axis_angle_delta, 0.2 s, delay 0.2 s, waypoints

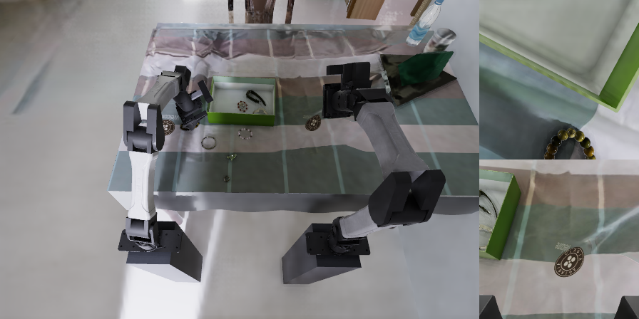R 375 -274 210, 67 7 -74, 10 -99 0, 30. L 486 235 18, 15 -26 -96, -91 -41 -3, 74. Camera -181 8 886, 49 1 -87, 2 -100 0

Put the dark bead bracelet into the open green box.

right position: 0.0 -0.1 -0.1; rotation: -0.08 -0.23 0.97 0.1; gripper: 3.1
left position: -0.9 0.1 -0.9; rotation: 0.24 0.92 0.31 2.0
